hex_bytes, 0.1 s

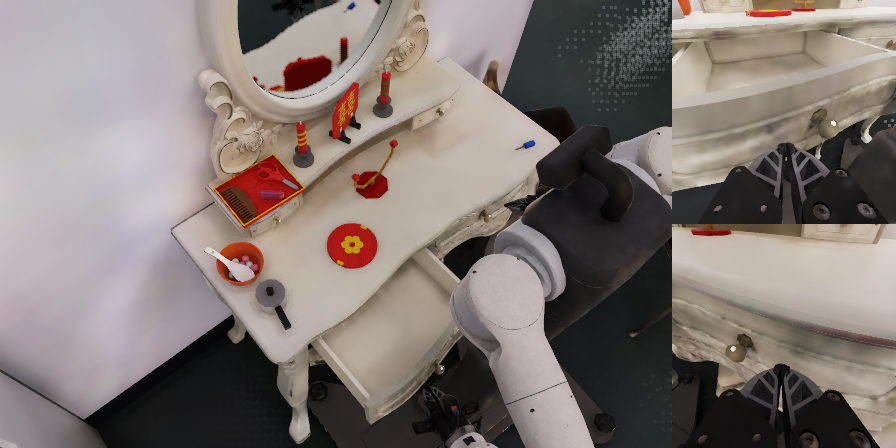R 468 1283 840, -73 54 43, 51 0 86, 0. L 203 1295 354, -28 53 80, 94 0 33, 0. Camera 1357, 0 85 52, 100 0 0

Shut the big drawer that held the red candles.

800800800800800800FFF8177EC82A8037F7802FFF
